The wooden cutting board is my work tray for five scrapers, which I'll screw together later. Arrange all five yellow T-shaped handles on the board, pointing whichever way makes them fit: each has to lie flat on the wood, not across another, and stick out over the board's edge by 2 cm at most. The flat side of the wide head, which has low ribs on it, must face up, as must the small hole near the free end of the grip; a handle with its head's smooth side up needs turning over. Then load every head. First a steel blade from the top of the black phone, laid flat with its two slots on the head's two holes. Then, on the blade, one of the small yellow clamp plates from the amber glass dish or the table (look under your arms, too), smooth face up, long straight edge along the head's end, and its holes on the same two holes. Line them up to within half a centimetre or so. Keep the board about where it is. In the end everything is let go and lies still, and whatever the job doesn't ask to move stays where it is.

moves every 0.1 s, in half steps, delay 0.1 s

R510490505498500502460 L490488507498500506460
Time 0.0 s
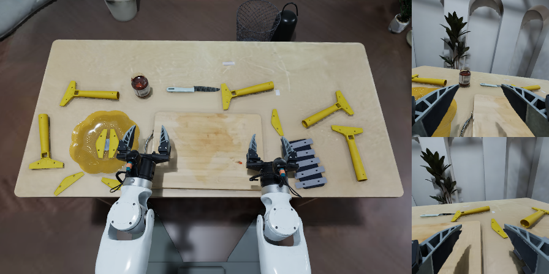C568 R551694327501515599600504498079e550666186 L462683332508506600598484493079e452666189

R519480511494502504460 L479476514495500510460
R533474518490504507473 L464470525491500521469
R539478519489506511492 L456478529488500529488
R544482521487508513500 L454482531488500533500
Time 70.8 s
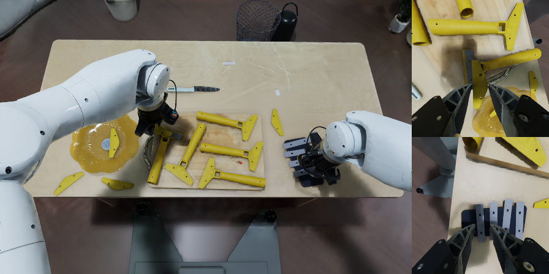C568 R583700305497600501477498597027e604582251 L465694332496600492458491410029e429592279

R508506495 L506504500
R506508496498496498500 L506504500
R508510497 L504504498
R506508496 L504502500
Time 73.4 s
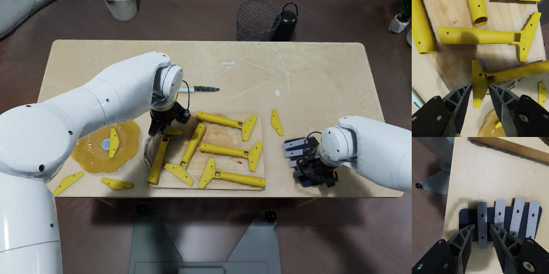C568 R585707305500600500473500596027e602586254 L472698335496600492461491408029e436597281

R498502502 L502512498
L500510500
R496502502 L500506500
R496502502
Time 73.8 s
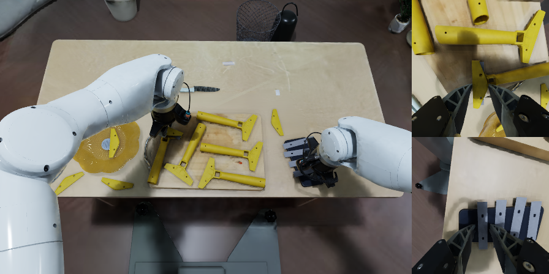C568 R585708305500600500474500596027e602586254 L473700334497600492461491408029e437598282

R496502502
R496502502
R498502502
hold
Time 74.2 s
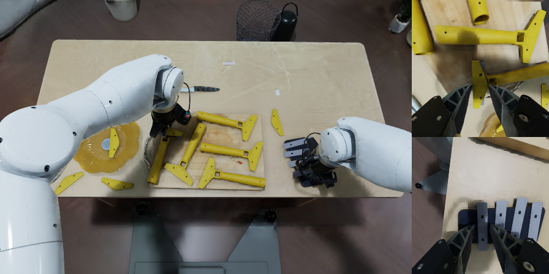C568 R585708305500600500473500596027e602586254 L473701334497600492461491408029e437598282

R500500500
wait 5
R500500500500500500495 L500500500500500500514
R500500500500500500495 L500500500500500500509
R500500500500500500491
R500500500500500500491
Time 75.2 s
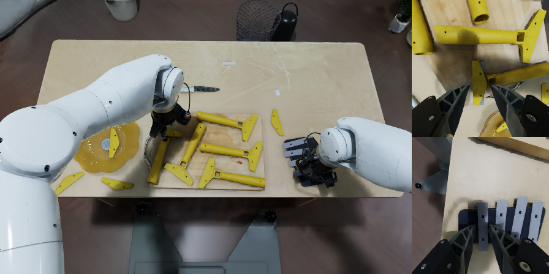C568 R585708305500600500473500596021e602586254 L473701334496600492461491408039e437598282

R500500500500500500491
R500500500500500500492
R500500500500500500495
R500500500500500500495
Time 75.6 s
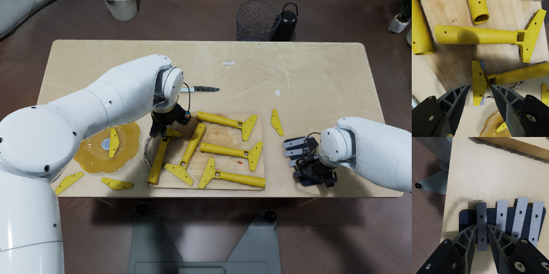C568 R585708305500600500473500596017e602586254 L473701334496600492461491408039e437598282

R500492500500500500506 L500490500
R500484500 L500480500
R500458502 L498458502
R500438502 L498444502
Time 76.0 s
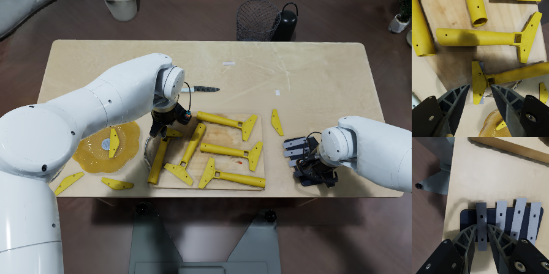C568 R584706304499600499473500596017e603585253 L473698334496600492460491409039e437597281

R500456504 L500460504
R500484504 L500484504
hold
hold
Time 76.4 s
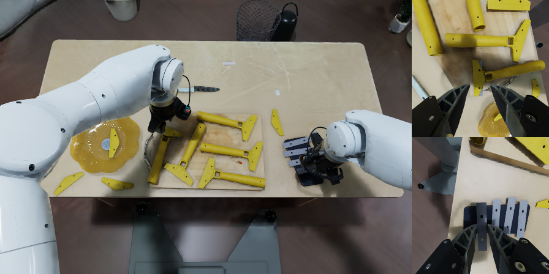C568 R584700305499600500473500596017e604581251 L473692334496600492460491409039e435593281

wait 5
R492486503500498500500 L489494485500498500495
R484474503500494500500 L478490471500498500495
R470472508502486502500 L469496462502498500500
R463476511502480502500 L465502458502496500500
R455480511502476502500 L463508455502496500500
